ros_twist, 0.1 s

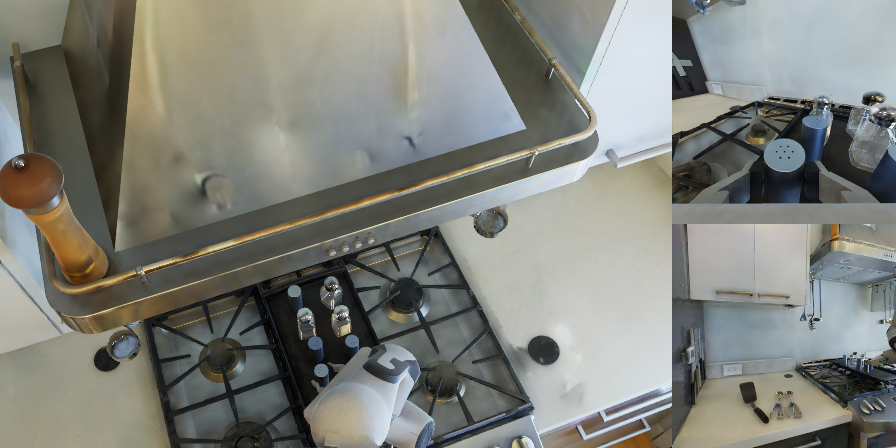R 497 -138 132, 78 45 -44, 49 -87 -2, 30. Camera -1 -2 1566, 50 -17 -85, -33 -94 -1

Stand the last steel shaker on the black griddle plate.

twist: {linear: {x: -0.001, y: 0.000, z: 0.005}, angular: {x: 0.00, y: 0.00, z: 0.00}}
gripper: {position: 0.025}
